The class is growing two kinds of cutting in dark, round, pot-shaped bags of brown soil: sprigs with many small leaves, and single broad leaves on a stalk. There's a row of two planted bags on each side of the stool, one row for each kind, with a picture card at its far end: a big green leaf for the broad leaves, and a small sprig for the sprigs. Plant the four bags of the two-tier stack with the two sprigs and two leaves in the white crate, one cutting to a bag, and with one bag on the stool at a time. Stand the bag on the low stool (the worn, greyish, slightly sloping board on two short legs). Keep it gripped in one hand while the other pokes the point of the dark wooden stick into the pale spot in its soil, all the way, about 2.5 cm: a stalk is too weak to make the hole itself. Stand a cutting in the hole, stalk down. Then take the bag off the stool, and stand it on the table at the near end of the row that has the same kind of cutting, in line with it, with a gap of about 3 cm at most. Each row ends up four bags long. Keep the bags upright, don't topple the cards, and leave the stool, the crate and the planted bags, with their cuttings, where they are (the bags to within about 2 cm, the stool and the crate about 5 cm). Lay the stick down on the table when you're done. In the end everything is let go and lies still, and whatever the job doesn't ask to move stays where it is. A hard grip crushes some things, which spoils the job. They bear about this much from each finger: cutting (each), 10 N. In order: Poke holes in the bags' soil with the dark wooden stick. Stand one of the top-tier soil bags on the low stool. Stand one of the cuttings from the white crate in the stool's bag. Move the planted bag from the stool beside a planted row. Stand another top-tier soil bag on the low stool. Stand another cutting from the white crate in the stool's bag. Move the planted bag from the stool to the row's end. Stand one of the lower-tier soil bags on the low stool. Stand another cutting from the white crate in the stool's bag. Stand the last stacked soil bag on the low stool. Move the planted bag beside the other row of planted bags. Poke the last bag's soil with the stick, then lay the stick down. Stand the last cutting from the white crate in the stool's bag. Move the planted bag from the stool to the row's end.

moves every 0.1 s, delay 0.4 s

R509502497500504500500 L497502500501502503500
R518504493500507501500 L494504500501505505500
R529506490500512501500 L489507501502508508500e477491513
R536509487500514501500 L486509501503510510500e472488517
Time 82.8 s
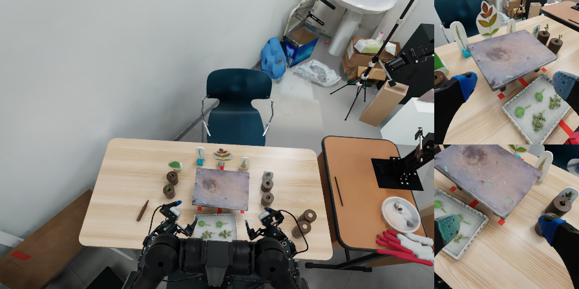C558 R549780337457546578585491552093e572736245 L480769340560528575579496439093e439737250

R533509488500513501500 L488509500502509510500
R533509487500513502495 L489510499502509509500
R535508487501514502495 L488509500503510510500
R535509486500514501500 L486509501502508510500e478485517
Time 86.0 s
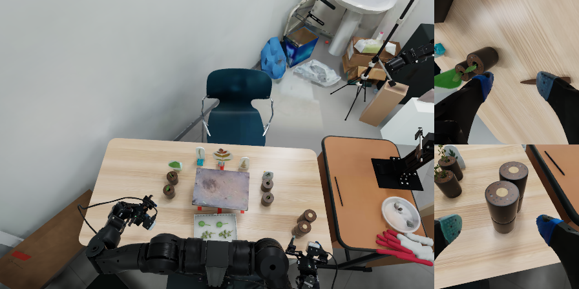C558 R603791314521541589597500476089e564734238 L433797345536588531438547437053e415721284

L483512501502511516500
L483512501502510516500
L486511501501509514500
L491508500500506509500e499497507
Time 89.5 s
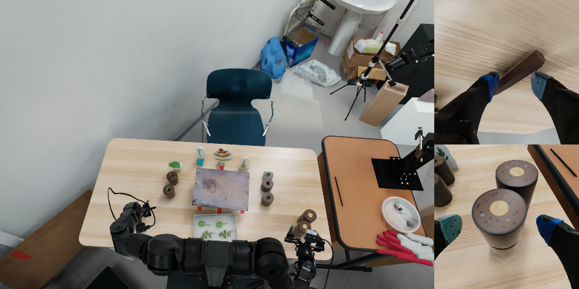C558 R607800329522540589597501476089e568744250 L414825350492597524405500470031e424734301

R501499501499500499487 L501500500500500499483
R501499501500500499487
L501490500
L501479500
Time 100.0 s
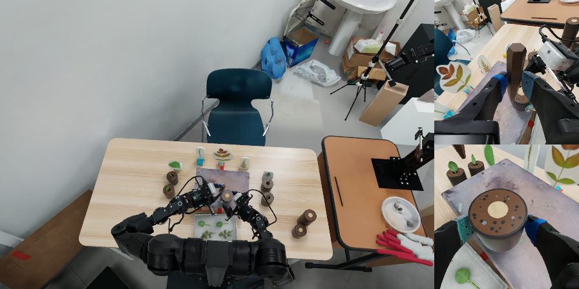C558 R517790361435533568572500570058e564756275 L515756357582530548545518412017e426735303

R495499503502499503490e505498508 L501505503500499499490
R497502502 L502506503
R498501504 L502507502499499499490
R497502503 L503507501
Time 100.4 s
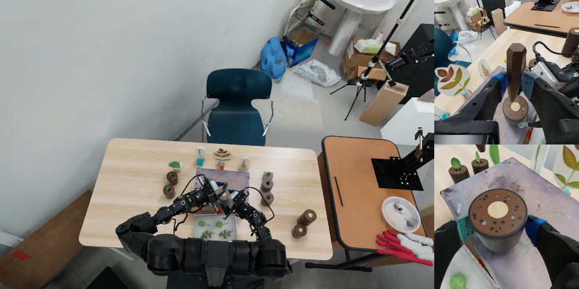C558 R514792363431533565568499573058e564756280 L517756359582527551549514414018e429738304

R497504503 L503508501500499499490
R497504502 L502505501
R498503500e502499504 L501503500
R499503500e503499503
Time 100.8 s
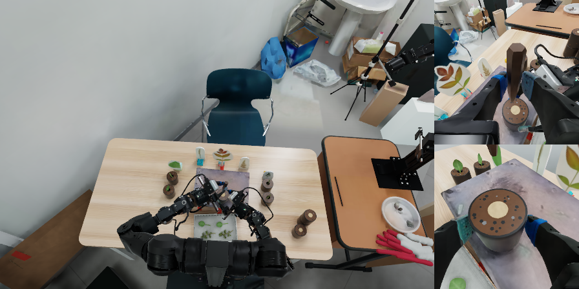C558 R513793363430530564567500574058e565756282 L518757361581526552550513414018e430739304

R499503499
R499502499
R499503499
R500502499
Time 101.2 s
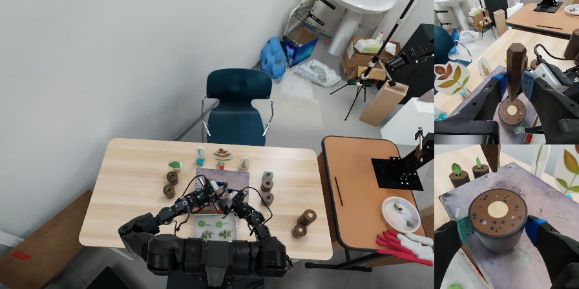C558 R512793364430528565568499573058e564756283 L518759361581526552551512415018e430740304

R500502499
R500502499
R500502499
R500502499 L501508501498500502490
R500502499 L501517503497499504490
R500502499 L500522503497499505490
R500502499 L499523503497499505490
R500502499 L498521502497500504490
R500502499 L498519501498500503490
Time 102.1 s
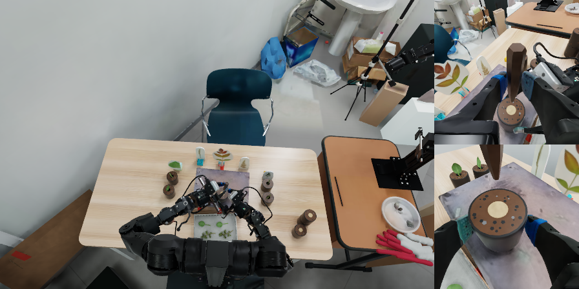C558 R512793364430528565568499574058e565756283 L518761361581527552551512415018e431740304

L497517500499500503490
R500502499 L497519499498500503490
R500502499 L496516498497500503490
R500502499 L496516498497500503490
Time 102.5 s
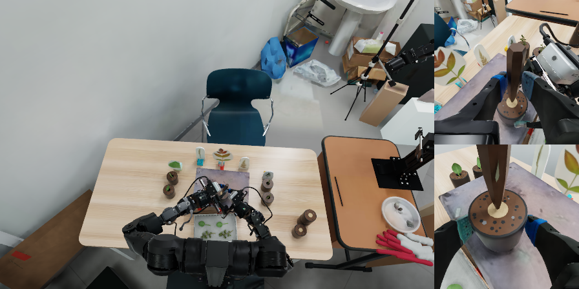C558 R512793364430528565568499574058e565756283 L518768362579533552551512415018e433742305

R500502499 L496515498497500503490
R500502499 L495517498497500504490
R500502499 L496514498497500504490
R500502499 L496513498498500503490
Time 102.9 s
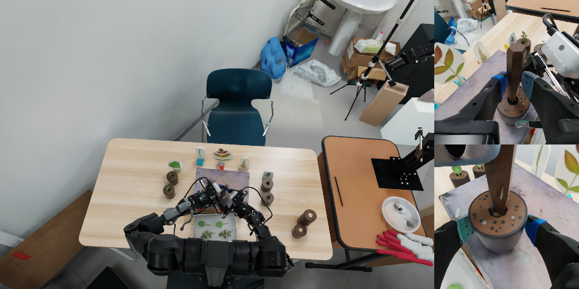C558 R512793364430528565568499574058e565756284 L518772363578534552551513415018e434743305

R500502499 L496514498498500503490
R500502499 L495516498497500504490
R499502499 L495518498496499504490
R500502499 L495517497496499505490
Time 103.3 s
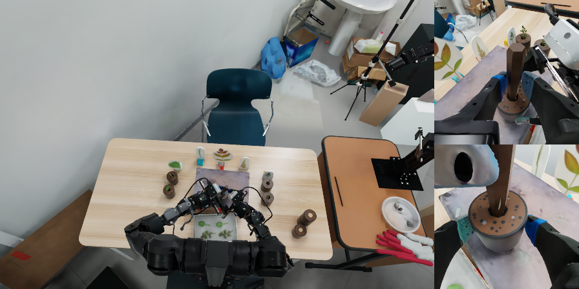C558 R512793364430528565568499574058e565756284 L518775363578536551551512415018e434743305

R500502499 L494517497496499505490
R500502499 L494516496496499505490
R500502499 L494516496497500505490
R500502499 L494516496496500505490
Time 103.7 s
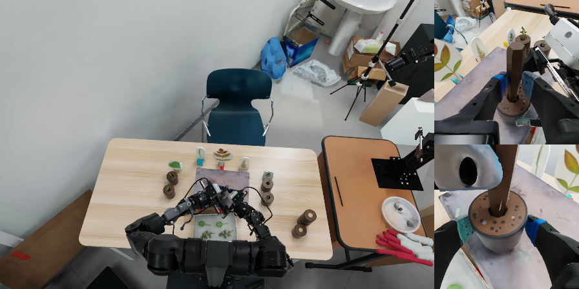C558 R512793364430528565568500574058e565756284 L518775363579534551550512414017e435743305

R500502499 L494516496496499505490
R500502499 L494516497496499505490
R500502499 L494516496496499505490
L497501497498500503490
R500502499 L501487498499500501490
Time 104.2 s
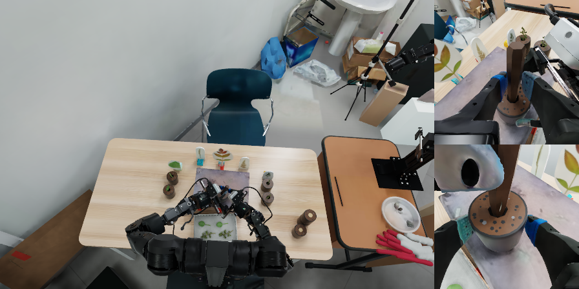C558 R512793364430528565568500574058e565756284 L518775363579534551550513414017e435743305

L501484499
R502502501 L499472499
R503502501 L497459499502501497490
R503502501 L495466500
R503502501 L481481500
R503502501 L469491501
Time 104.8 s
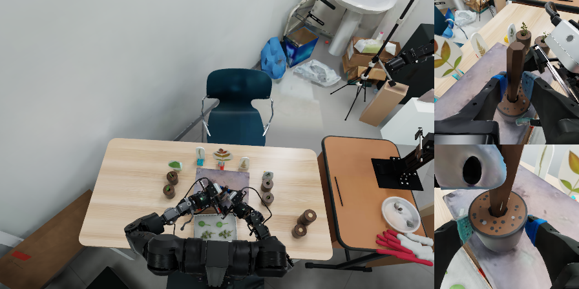C558 R511793364428528564566500575058e565756284 L518773362577539551551512415018e433742305

R503502501e505498503 L463495503
R503502501500501499525e505498503 L464496502
R504502501500500498525 L463497501
R503498502501500500518 L469497502e489488486
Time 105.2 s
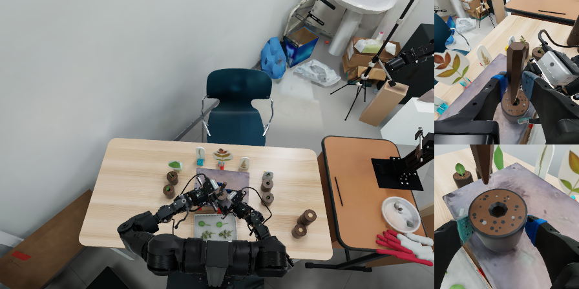C558 R511793364428528564566500575058e565756284 L513763362578536551550513414018e429738304

R499493503 L475499502e493492489
R499495501 L480498501
R507495494 L486499501
R515494487 L494499501
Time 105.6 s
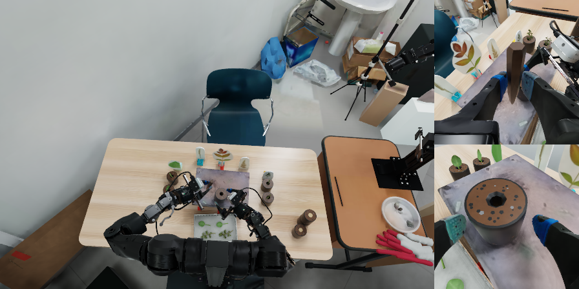C558 R512795363430532564567499574080e566755284 L500761363578536551550513414018e422730299

R521496477499499498500
R522497472498497495500
R518498475498496495500
R513502474498493491500
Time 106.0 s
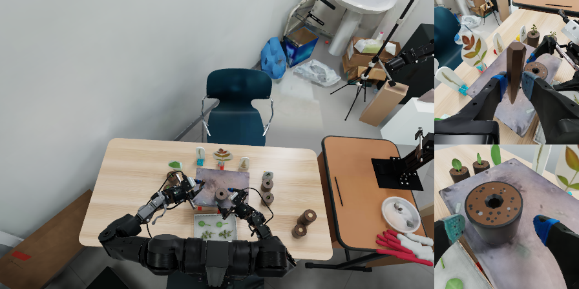C558 R514794362430530565567498574081e568754283 L493761364578536551550513415018e419728296

R509507471497491487500
R506509469496489484500
R504509470495489484500e517484498
R500509472496489484460e515486501
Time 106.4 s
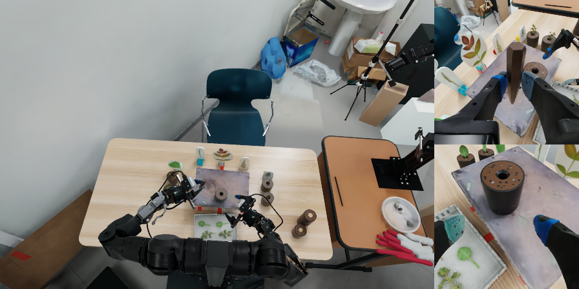C558 R522793353430537561564496577081e576750275 L493761364578536551550513414018e419728296

R499510474496489484460
R496509476496489485467
R495508478496489484486
R492508480496488484495
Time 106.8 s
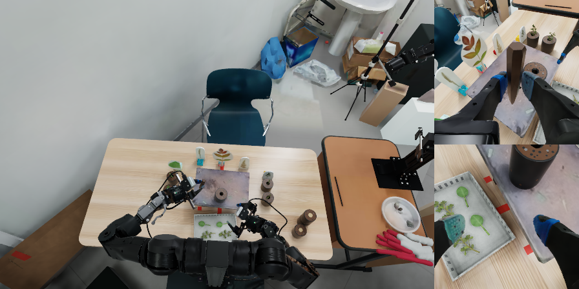C558 R525797341433556548551488585075e582744273 L493761364578536551550513414018e419728296

R489507483496488485500
R485507486496489486500
R481507486497489486500
R479507489497489485500e484514521
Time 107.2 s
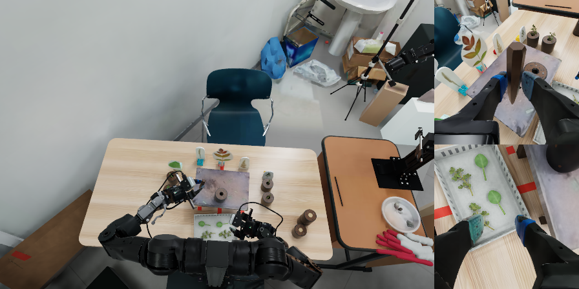C558 R525802331442574534535485593036e584742274 L493761364578536551550513414018e419728296

R477507490496489485500e481515526
R475507494497489486500
R474508496496489486500
R471509496495489485500
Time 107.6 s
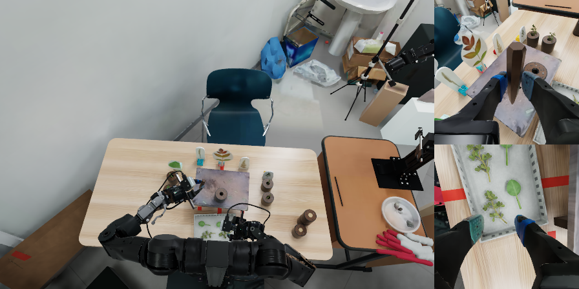C558 R521806325458588520517486598036e580747278 L493761364578536551550513414018e419728296

R471508499497490486500e463509534
R479505499498493491500e477501530
R486504503499494492500
R488504502499495493500
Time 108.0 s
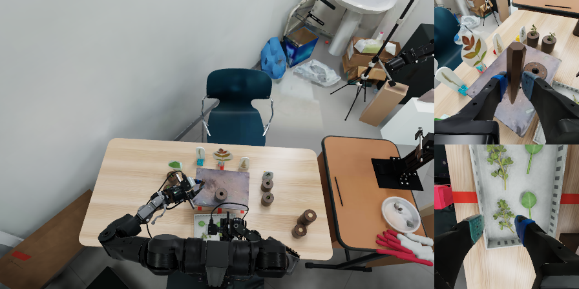C558 R512810323476597509500491600036e570753287 L493761364578536551550513414018e419728296

R483503500498495495500
R487503500498496495500e483497516
R490502501499497496500e487496517
R494501502500498497500
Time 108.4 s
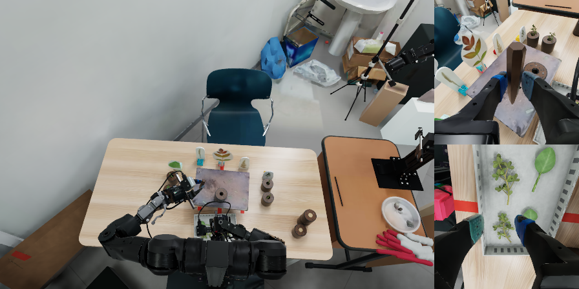C558 R505812323490599504489495599036e560755297 L493761364578536551550513414018e419728296

R494501501500498497500
R492501500499498497500
R490501500499497497500
R492501500500497497500
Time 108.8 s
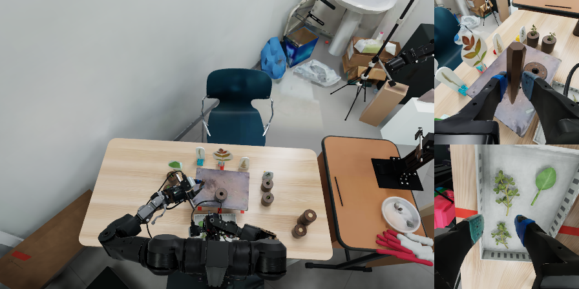C558 R501814323495600501484499599036e553755302 L493761364578536551550513414018e419728296

R495501500
R497500500e498498505
R498499500
R498499501
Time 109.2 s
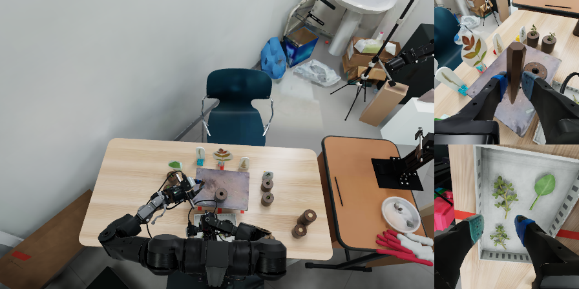C558 R499814323500600500482500598036e549754304 L493761364578536551550513414018e419728296

R498499500
R498499500
R498502501
R498506501
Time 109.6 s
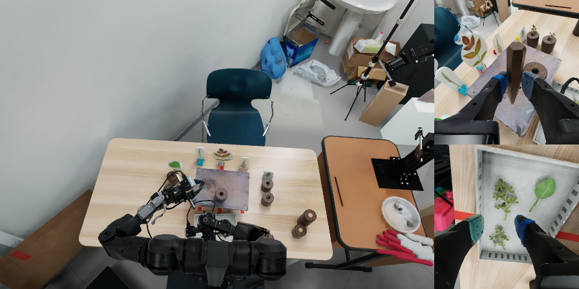C558 R498814323502600500480501598036e548754305 L493761364578536551550513414018e419728296

R498507501500500501500
R499507502
R499507502
R499507502
R498506501500499501500
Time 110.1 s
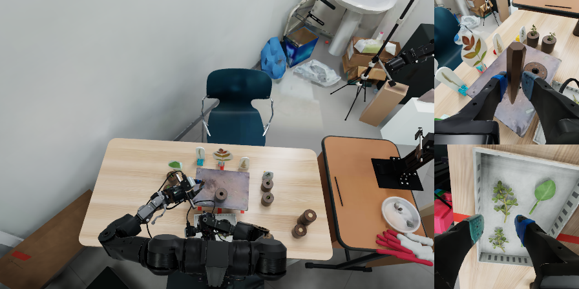C558 R498816323501600499481501598036e548754305 L493761364578536551550513414018e419728296

R498507501
R499506501
R500505500
R499504500
